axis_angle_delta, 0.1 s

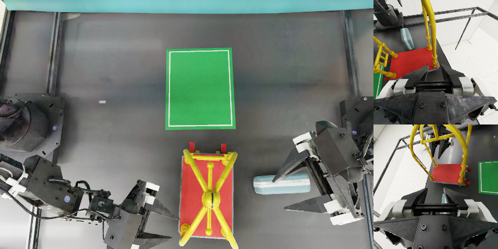R -144 -158 191, -37 71 -59, 92 22 -32, 45. L -226 59 113, -25 -84 -47, -96 28 2, 35. Camera -134 3 680, 23 5 -97, 2 -100 -4

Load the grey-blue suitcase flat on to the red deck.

right position: 0.4 -1.0 -1.7; rotation: -0.95 -0.31 0.09 11.7; gripper: 5.1
left position: 0.1 0.5 -1.1; rotation: 0.77 -0.63 0.01 1.6; gripper: 3.6
